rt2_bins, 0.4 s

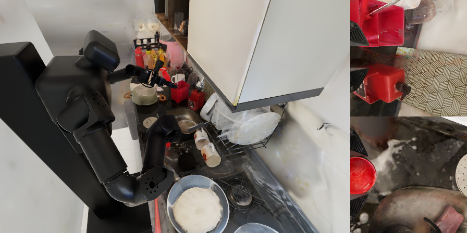R 289 -69 60, -8 38 -92, 98 19 -1, 53. L 457 335 194, 82 16 -54, 27 -96 12, 33. Camera 181 -679 837, 20 72 -67, 96 -27 0

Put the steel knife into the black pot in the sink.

0 127 128 132 128 129 128 169 142 170 140 117 126 184 176
